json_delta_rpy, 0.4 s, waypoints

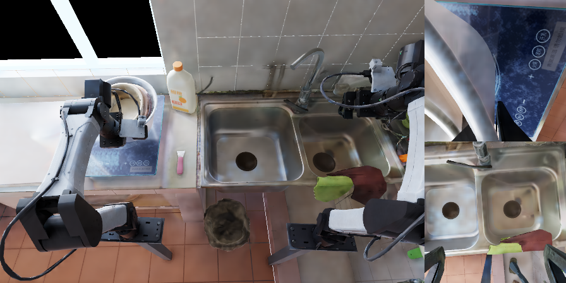R 276 -354 489, 48 0 -88, 1 -100 1, 98. L 250 345 358, 33 6 -94, -93 -14 -34, 9. Camera -157 31 1011, 52 2 -85, 4 -100 -1

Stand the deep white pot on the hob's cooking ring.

{"left": {"position": {"x": 48.1, "y": 32.9, "z": -18.5}, "rotation": {"roll": 0.3, "pitch": -3.3, "yaw": 4.4}, "grip": 0.00}}
